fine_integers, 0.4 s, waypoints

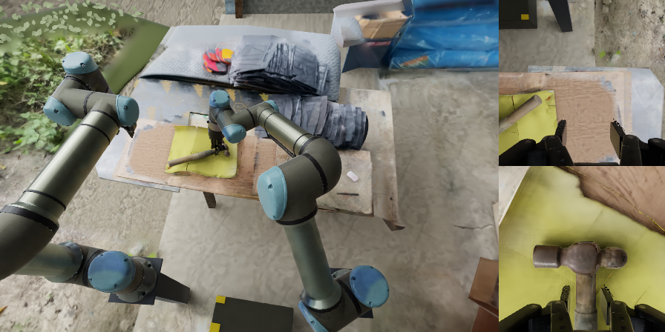R 558 151 41, -8 14 -99, -88 -48 0, 36. L 466 450 275, 0 1 -100, 11 99 1, 52. Camera -106 -37 1087, 49 2 -87, 5 -100 0
55756,15103,4150,-26220,15574,2191,3633,46629,45048,27489,1807,31355,102,5198

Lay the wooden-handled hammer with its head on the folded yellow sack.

55684,15095,4039,-26220,15574,2191,2522,46627,45051,27467,1822,31346,98,5254
